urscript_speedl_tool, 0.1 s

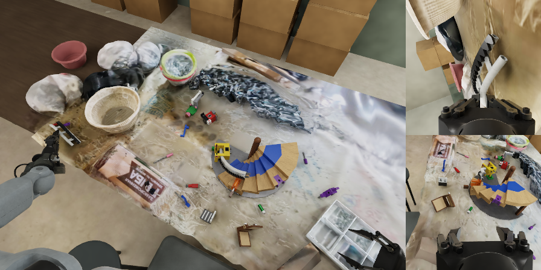R 385 701 96, -47 71 53, 55 -24 80, 69. L -653 916 586, -18 29 94, -24 91 -33, 12. Camera 949, 0 85 53, 100 0 0

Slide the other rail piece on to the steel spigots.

speedl(in_tool([0.000, 0.000, 0.000, 0.00, 0.00, 0.00]), a=5) # right
rq_move(57) # right
speedl(in_tool([0.000, 0.000, 0.000, 0.00, 0.00, 0.00]), a=5) # left
rq_move(255) # left
